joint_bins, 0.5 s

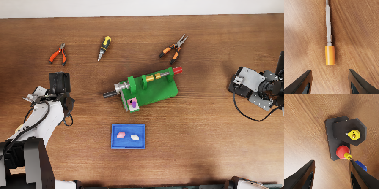R joints -16 80 65 -51 -3 -74, 320 -333 174, 40 -7 -91, 77 -51 38, 44. L joints 5 93 48 -28 -25 -54, 305 349 54, 21 44 -87, 89 -45 -1, 44. Camera 39 34 883, 36 0 -93, -2 -100 -1

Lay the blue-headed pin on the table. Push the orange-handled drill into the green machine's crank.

142 172 176 92 174 98 118 127 127 128 128 127 129 117
